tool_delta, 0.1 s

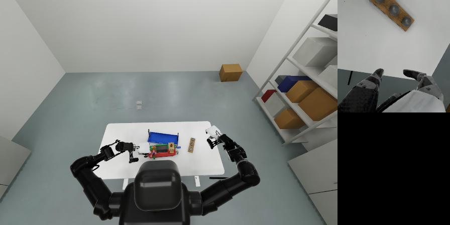R 348 953 533, -8 98 19, -35 -21 91, 31, tips -1 123 194, 0 173 211, -15 121 160, -37 126 155, -59 132 151. L -168 1022 396, 3 100 -3, 98 -2 22, 20, tips 6 107 200, 7 162 213, 18 115 159, 40 119 155, 62 123 151. Camera 1141, 1 77 63, 100 -2 0

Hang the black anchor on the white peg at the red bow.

R500500500500500500506t500501500i500499500 L477509526505494505480i500500500
